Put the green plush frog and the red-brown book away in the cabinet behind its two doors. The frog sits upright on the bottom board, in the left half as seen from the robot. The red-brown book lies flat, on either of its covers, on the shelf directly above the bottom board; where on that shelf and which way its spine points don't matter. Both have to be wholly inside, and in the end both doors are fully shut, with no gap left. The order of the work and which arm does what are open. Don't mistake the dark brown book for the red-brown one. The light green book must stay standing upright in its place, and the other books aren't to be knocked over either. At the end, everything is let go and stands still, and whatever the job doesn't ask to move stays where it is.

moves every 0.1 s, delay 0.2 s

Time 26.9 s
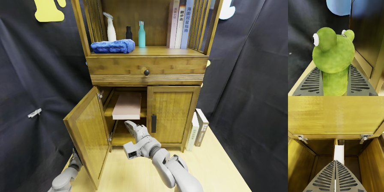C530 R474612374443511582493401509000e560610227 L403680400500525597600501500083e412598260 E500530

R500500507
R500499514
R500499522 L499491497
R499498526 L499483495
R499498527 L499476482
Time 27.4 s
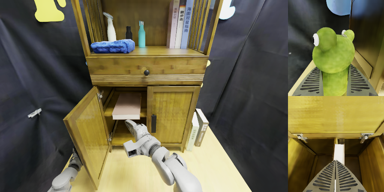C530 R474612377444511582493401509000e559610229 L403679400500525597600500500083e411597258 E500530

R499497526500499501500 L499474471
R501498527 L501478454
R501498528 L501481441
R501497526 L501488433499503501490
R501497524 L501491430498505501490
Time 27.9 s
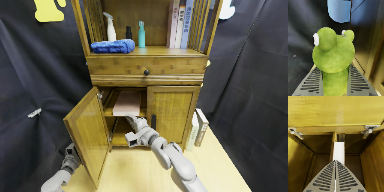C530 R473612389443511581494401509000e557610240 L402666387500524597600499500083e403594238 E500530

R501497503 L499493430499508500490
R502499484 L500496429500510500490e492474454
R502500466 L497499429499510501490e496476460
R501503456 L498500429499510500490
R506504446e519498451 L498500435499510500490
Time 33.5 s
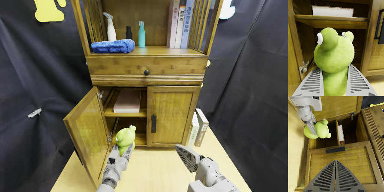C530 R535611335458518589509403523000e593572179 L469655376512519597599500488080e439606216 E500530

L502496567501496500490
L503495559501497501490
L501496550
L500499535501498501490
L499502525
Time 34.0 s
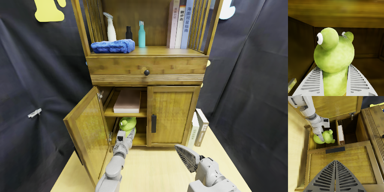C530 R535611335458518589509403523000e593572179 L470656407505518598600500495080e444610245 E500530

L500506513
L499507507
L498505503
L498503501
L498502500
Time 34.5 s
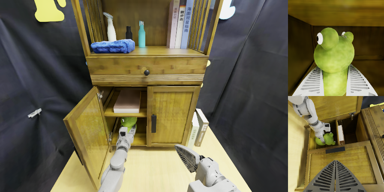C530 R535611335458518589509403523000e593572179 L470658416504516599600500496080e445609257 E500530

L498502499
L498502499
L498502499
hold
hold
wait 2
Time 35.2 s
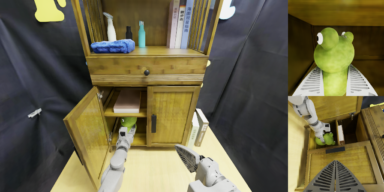C530 R535611335458518589509403523000e593572179 L470658416504516599600500496080e445608257 E500530

L500501500500500500540
L500501500500500500540
L500500500500500500536
L501498500500500500510
hold
hold
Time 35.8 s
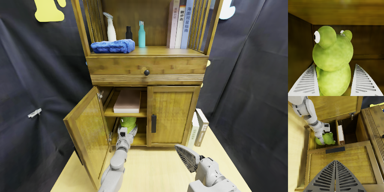C530 R535611335458518589509403523000e594572179 L469659416504517599600501496118e445609257 E500530

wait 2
L500500491
L500499483
L500500470
L501501461
L501502448499501500500
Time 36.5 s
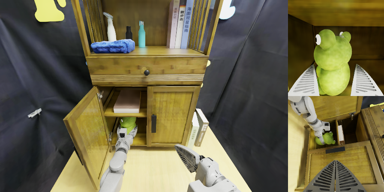C530 R535611335458518589509403523000e594572179 L469657412503516599600500497119e445609251 E500530

L501502440498502500500
L501503434497505500500
L500502432495507501500
L499502431494509501500
L498502431493509501500
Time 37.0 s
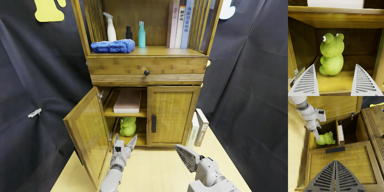C530 R535611335458518589509403523000e594572179 L470656386508518598600500492119e442608226 E500530

L497502431493509501500
L497501430494510501500e471466448
L496501430495510501500
L496499431496509501500
L494497432498508500500
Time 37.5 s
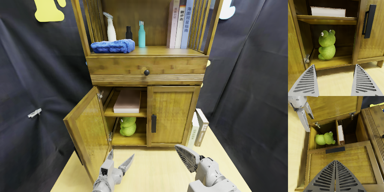C530 R535611335458518589509403524000e594572179 L468655353522528593597501476119e430596198 E500530

L493497432499508500500
L493497438499507500500
L495497444499507499500
L496498456500506499500
L495499463500504500500
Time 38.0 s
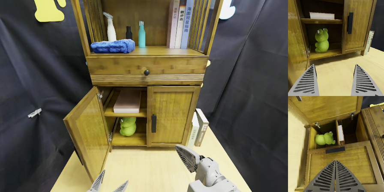C530 R535611335458518589509403524000e594572179 L465654322534530589593501464119e421577180 E500530

L497499480
L499499492
L500499499
hold
L500498501
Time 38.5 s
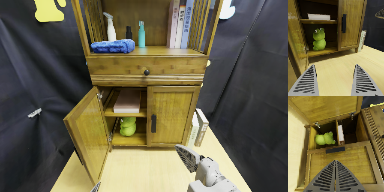C530 R535611335458518589509403524000e594572179 L463654310538531587591501459119e418569176 E500530

L500498501
hold
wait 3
L489499499500502500460
L477499498500504500460
L465500495500506500460
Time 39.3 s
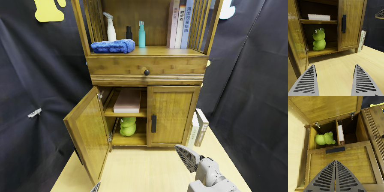C530 R535611335458518589509403524000e594572179 L462653310539530587591500459110e417569177 E500530

L459501494500508500460
L449501494501510500460
L442501493501511500460
L442502506501512501475
L445501520501512501495
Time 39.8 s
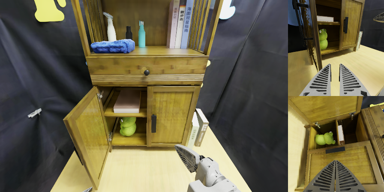C530 R535611335458518589509403524000e594572179 L441653308550529582585499448016e405566184 E500530

L464499544502511500500
L483498561503509500500
L497498563502507499500
L501496559502505499500
L512497541502503499500
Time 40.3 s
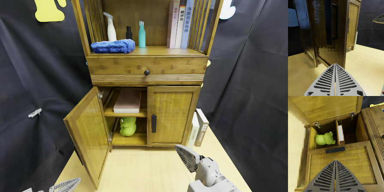C530 R535611335458518589509403524000e594572179 L423653323564527572575500433000e393573206 E500530

L519497527
L521501511
L519501503
L521502499499498500500
L524504497499496500500
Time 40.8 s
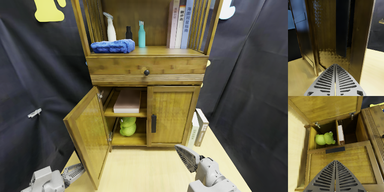C530 R535611335458518589509403524000e594572179 L429651339567524570572501431000e392578217 E500530

L534504497499493500500
L542504500498490500500
L549503504498488499500
L552503508499487499500
L551501516500486499500
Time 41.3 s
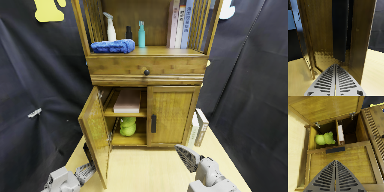C530 R535611335458518589509403524000e594572179 L443652341557525578580502441000e397579208 E500530

L547500522500486499500
L543498529500485499500
L540497534500485499500
L536496540500486499500
L533495544500486499500
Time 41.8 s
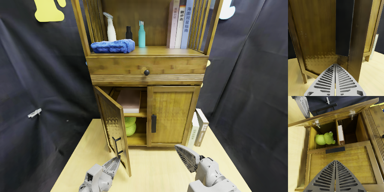C530 R535611335458518589509403524000e594572179 L467654350536526589593501462000e412590204 E500530

L527495548501485500500
L523496550501485500500
L517496547501487499500
L513496543501488499500
L509497533500491500500
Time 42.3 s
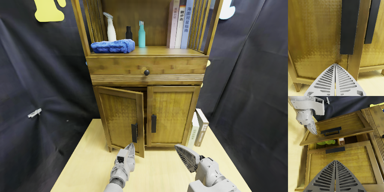C530 R535611335458518589509403524000e594572179 L481653371513526596599501486000e432605216 E500530

L508497525500494500500
L504497513
L503498505
L502499500
hold
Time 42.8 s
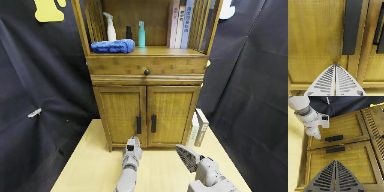C530 R535611335458518589509403524000e594572179 L484652383502525597600500498000e443609227 E500530

hold
hold
L501500501
L501500502499498500500
L501500503
L501500503
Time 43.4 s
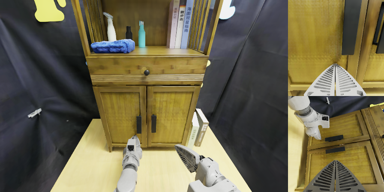C530 R535611335458518589509403524000e594572179 L484652384501526597600500498000e444609227 E500530

L500500503
L500500503
L500501503
L500501503
L500500503
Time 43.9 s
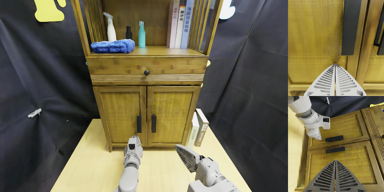C530 R535611335458518589509403524000e594572179 L484652385500526597600500500000e445610228 E500530

L500500504
L500500500
L500500500
hold
hold
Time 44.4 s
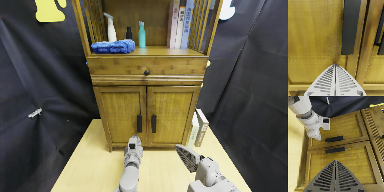C530 R535611335458518589509403523000e594572179 L485653386500526597600500500000e445610228 E500530

R500500501500500500540 L499497489500500500540
R500500501500500500540 L499494478500500500540
R500500500500500500540 L498489465499501500540
R500500500500500500540 L496484458498503500540
R500500501500500500536 L493473453497506501535
R500500501500500500519 L490466451496508501518
R500500500500500500506 L487465455495508501505
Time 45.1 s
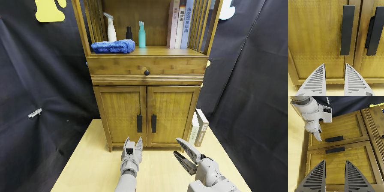C530 R535611335458518589509403523067e594572179 L484645372503527596600500497069e442606216 E500530

L489468459495508501500
L492474467496507501500
L494480472497506500500
L498491484498503500500
L500499493
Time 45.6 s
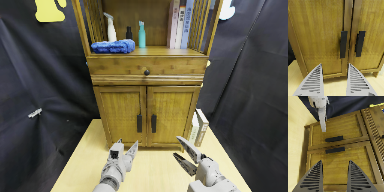C530 R535611335458518589509403523079e594572179 L479628354514532594599501484079e430596198 E500530

L501502498
hold
hold
hold
hold
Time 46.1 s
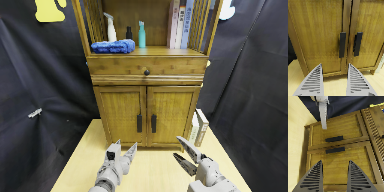C530 R535611335458518589509403523079e594572179 L478626351516534593599501483079e428593195 E500530

hold
hold
hold
hold
hold
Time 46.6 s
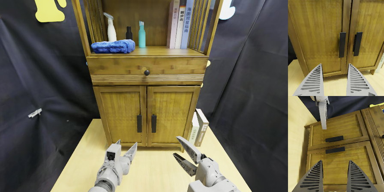C530 R535611335458518589509403523079e594572179 L478627351516534593598501483079e428593194 E500530

hold
hold
hold
hold
hold
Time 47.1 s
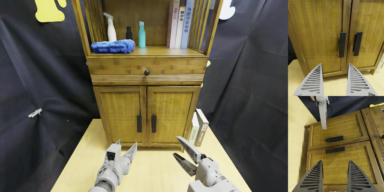C530 R535611335458518589509403523079e594572179 L478627351516534593598501483079e428593194 E500530

done
